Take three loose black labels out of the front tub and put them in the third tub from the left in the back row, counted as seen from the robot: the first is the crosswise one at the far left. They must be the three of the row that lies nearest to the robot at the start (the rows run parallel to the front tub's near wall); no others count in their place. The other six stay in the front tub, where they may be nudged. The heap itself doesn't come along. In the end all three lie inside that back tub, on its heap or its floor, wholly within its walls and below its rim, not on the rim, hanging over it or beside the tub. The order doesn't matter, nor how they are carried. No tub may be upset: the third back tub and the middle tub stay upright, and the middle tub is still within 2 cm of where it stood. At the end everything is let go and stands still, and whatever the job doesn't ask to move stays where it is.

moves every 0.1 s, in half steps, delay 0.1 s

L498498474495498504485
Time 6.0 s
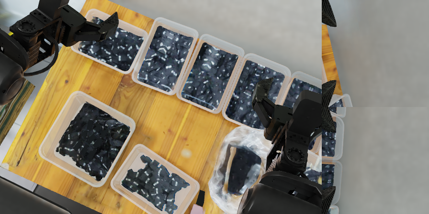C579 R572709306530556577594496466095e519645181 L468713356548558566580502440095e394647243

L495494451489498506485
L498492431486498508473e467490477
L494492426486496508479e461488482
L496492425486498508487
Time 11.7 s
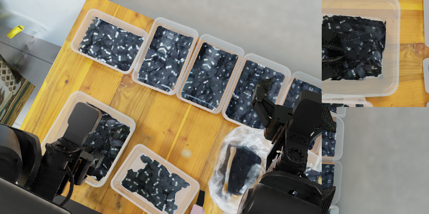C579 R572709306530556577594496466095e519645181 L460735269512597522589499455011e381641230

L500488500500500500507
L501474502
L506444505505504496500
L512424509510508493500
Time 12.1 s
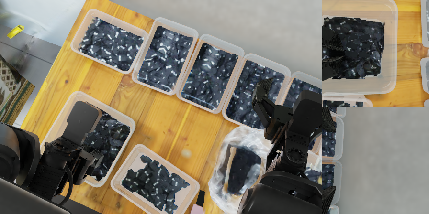C579 R572709306530556577594496466095e519645181 L460731270512597523589500454011e380640230

L520420513513510490500
L524426515513512490500e473492518
L515458506508508494500e483496518
L507486502
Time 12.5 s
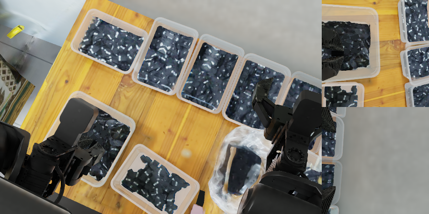C579 R572709306530556577594496466095e519645181 L464717272519594529586499448011e376638231

hold
hold
hold
L525494516502502499500
L545490533505504496500
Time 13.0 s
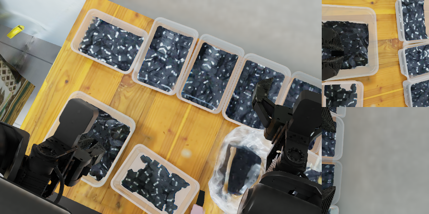C579 R572709306530556577594496466095e519645181 L465716273520593530585499447011e376639232

L561490544506504495500
L563494543505504496500
L564492544505504496500
L544494532505504496500
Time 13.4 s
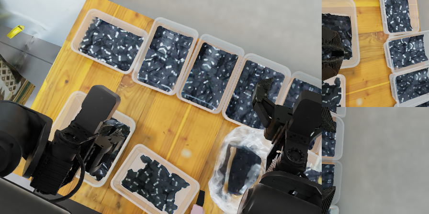C579 R572709306530556577594496466095e519645181 L476715280523592532583498445011e384643237

L546498531505504496500e528512544
L554502535503504498500e536514551
L562500548506506498500
L545498533505504496500
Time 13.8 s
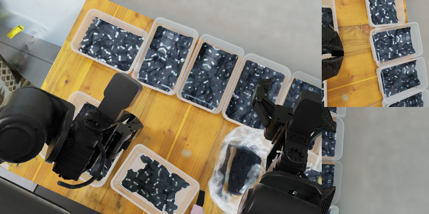C579 R572709306530556577594496466095e519645181 L486714287526590534582498443011e392646245

L546500531505504496500
L554504535503504498500
L564500544505504496500e546502558
L545498533505504496500e525498553
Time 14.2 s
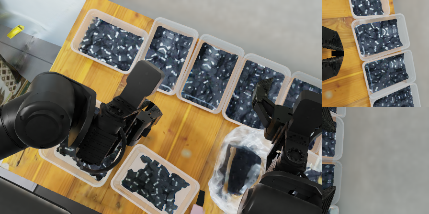C579 R572709306530556577594496466095e519645181 L496715294529589536580498440011e400647251

L542500536506504498500
L552504536504504499500
L564500544505504496500
L546498531505504496500e529492545
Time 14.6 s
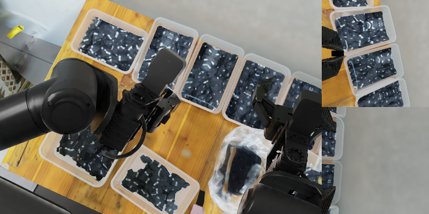C579 R572709306530556577594496466095e519645181 L506715301532587538579499438011e407647260

L543502533505504496500e526490548
L549508538506506498500
L562504546506504498500
L546502531
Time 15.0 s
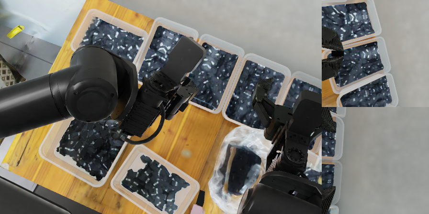C579 R572709306530556577594496466095e519645181 L516716308535585540577499436011e414645268

L539516528503504498500e531484537
L542532529505504496500e533482540
L538534534507504500500
L535528526504504499500
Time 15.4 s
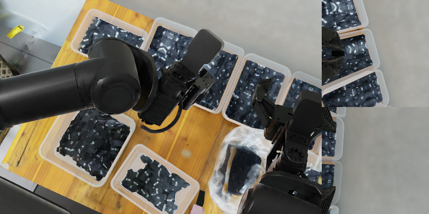C579 R572709306530556577594496466095e519645181 L525720314538583542575499434011e421643274

L520516513
L510516510
L510522507e518488517
L510522507e519486521
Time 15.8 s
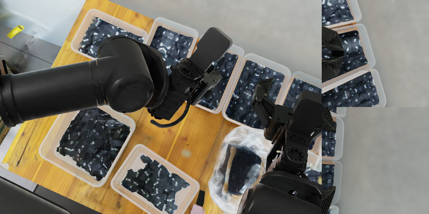C579 R572709306530556577594496466095e519645181 L529724317539582542575499433011e426641275

L507518510
L508516507
L508514504
L505514504
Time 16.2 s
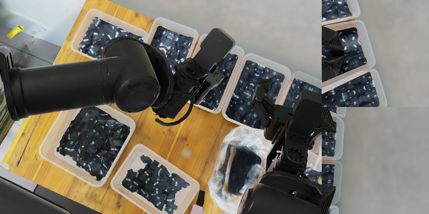C579 R572709306530556577594496466095e519645181 L531727318539582542574499433011e430639278

L505512504
L507510502e512488516
L504506502e508490517
L499502508
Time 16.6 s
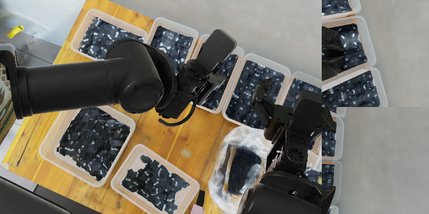C579 R572709306530556577594496466095e519645181 L532730318539582542575498433011e432638278

L497502502
hold
hold
hold
L498500501500500500514
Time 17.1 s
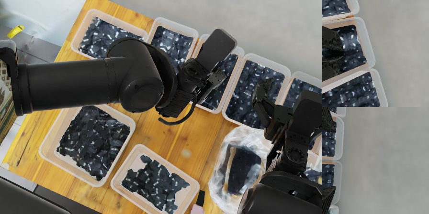C579 R572709306530556577594496466095e519645181 L532730319539582542574499433011e432637279

L498500501500500500511
L500500500500500500508
hold
hold
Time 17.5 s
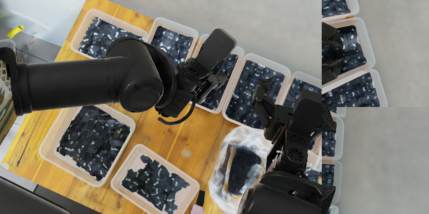C579 R572709306530556577594496466095e519645181 L532730319538582542574500433021e432637280

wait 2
L491474494497498502500
L482450489495498504500
L460428477492496503500
L437424460490494507500
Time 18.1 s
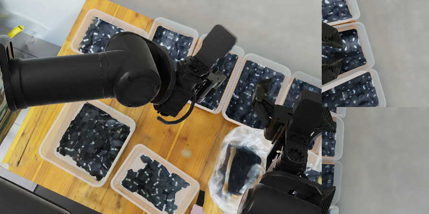C579 R572709306530556577594496466095e519645181 L529723317536584541575500434021e427638281

L433452455491496504500
L441482455491498502500e438508497
L432500456494498505500e442506496
L454498469495498504500
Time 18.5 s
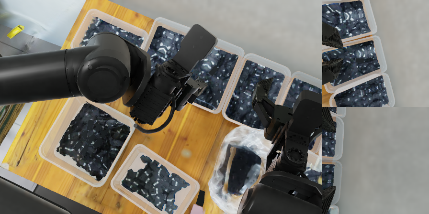C579 R572709306530556577594496466095e519645181 L516714309531588537577499437021e415640281

L456500465495498504500
L447500463494498505500
L435504457492496506500
L453502471495496504500
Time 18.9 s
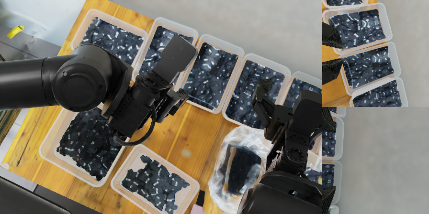C579 R572709306530556577594496466095e519645181 L506714302528590534578499438021e406641279

L455500467494498502500
L444498462494498502500
L433502458494496505500
L453502468494496505500
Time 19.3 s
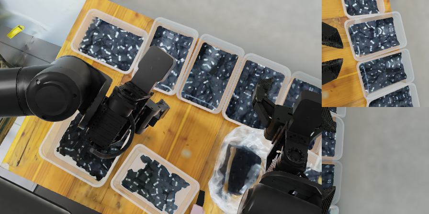C579 R572709306530556577594496466095e519645181 L495714296525591532580499440021e397641276

L456500468495498504500
L446498465495496504500
L433502455492496506500
L453502468494498505500
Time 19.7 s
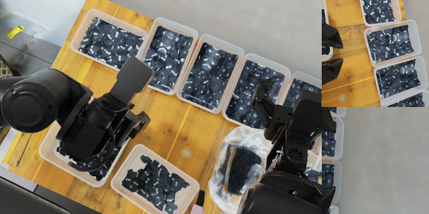C579 R572709306530556577594496466095e519645181 L485713289522593529581499441021e389641273

L454500469495498504500e462496473
L445498464495496504500e454492469
L432502454492496506500
L450502467494498505500
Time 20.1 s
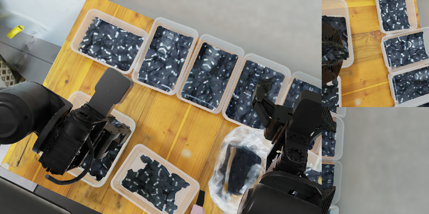C579 R572709306530556577594496466095e519645181 L475713282518595526582499443021e381639269

L453506471495498504500
L447508467495496504500
L443510461495498504500
L453506468495498504500
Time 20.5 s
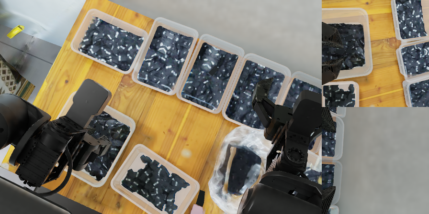C579 R572709306530556577594496466095e519645181 L465714275515596523583500445021e374636266

L473504481
L479506486e481492482
L478506487e478490481
L474508482
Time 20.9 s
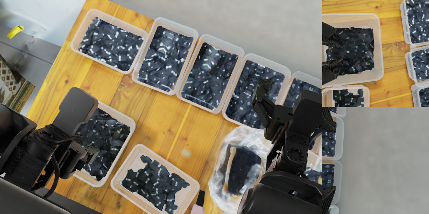C579 R572709306530556577594496466095e519645181 L459715272514597522584500445021e369634264

L479506486
L484504489
L486504488
L486504488
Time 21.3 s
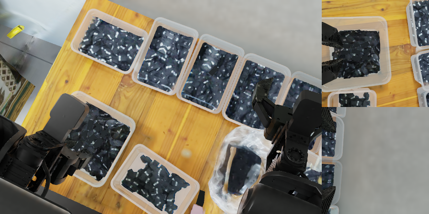C579 R572709306530556577594496466095e519645181 L455716270514597522584500445021e366632262

L486504488
L487504490
L492502493
L496502495
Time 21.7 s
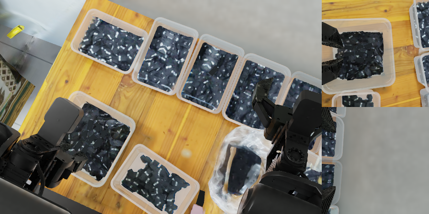C579 R572709306530556577594496466095e519645181 L453717268514597521584500445021e364631261

hold
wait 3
L502522503
L506544508
L508560514
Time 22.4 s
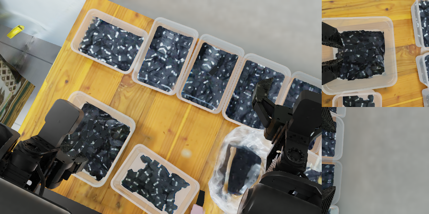C579 R572709306530556577594496466095e519645181 L453720268514597521584500445021e364632261

L512566519
L508556517
L506544515
L506528511
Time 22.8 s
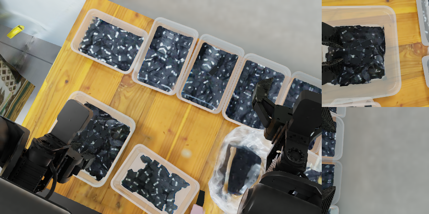C579 R572709306530556577594496466095e519645181 L455731270514597521584500445021e369635260

L504518509
L504510505
L502506503
L502504503502500499495
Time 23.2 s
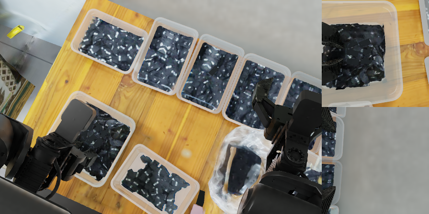C579 R572709306530556577594496466095e519645181 L455735271514597521584500445021e370636260

L502502503502500499495
L501500502500500500494
L500500500500500500494
L500500500500500500494
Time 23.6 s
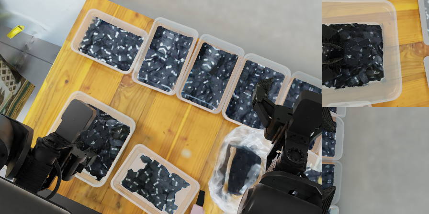C579 R572709306530556577594496466095e519645181 L456735271514597522584500445016e370636260

L500500503500500500495
L500500500500500500495
L500500500500500500495
L501500502500500500495
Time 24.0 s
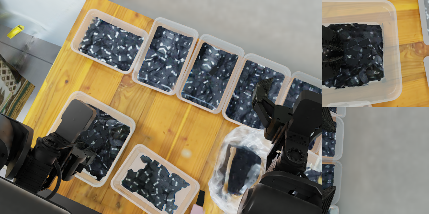C579 R572709306530556577594496466095e519645181 L456735271514597522584500445011e370636260

L501500502500500500495
L498500501500500500495
L500486503500500500507
L501474502
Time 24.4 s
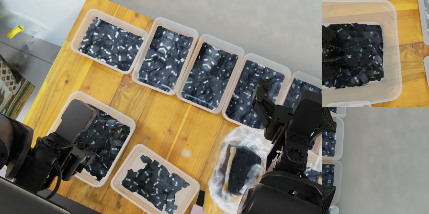C579 R572709306530556577594496466095e519645181 L456735271514597521584500445011e370636260

L508446507505502496500
L513424510510506493500
L521420514512510489500
L525424516513510488500e480486500
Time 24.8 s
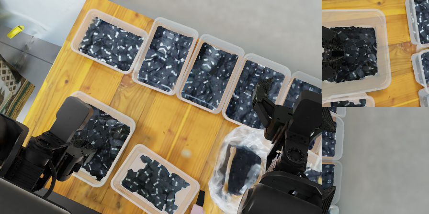C579 R572709306530556577594496466095e519645181 L458724273518595525582499443011e367634262

L516456511510506493500e490494493
L504486502
hold
hold
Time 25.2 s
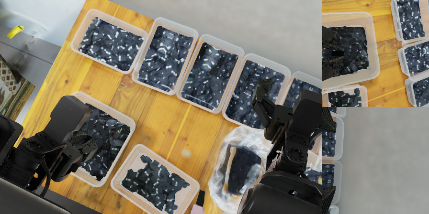C579 R572709306530556577594496466095e519645181 L460716274523593529580499440011e365632262

hold
L522494516
L545490526503502498500
L564488542506502495500
L565492543506502498500
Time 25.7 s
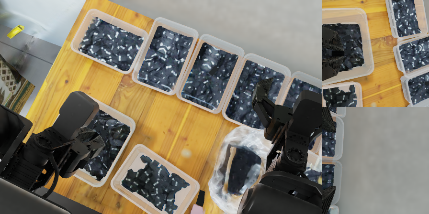C579 R572709306530556577594496466095e519645181 L466715277524592529579499439011e369635262

L570492542505502496500
L547494529
L545498526503502498500
L556502531503502498500
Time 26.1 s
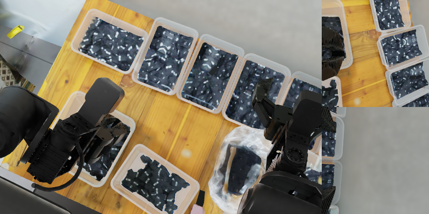C579 R572709306530556577594496466095e519645181 L477714284526591532578499438011e379639265

L570498540505502496500
L546498528e540514503
L546498528503502498500e538512501
L554502532505502496500
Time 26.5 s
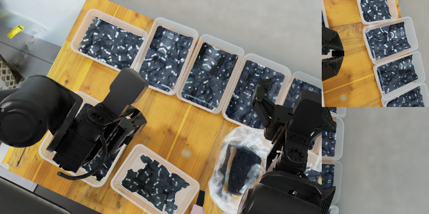C579 R572709306530556577594496466095e519645181 L487714289528590533577499437011e388642267

L567500542506502495500
L545500526
L545498526503502498500
L556502531503504498500
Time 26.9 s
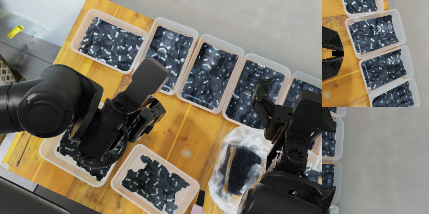C579 R572709306530556577594496466095e519645181 L497715295531588536577499436011e397644269

L570498540505504496500
L545498529
L545500526503502498500
L554506532503502498500
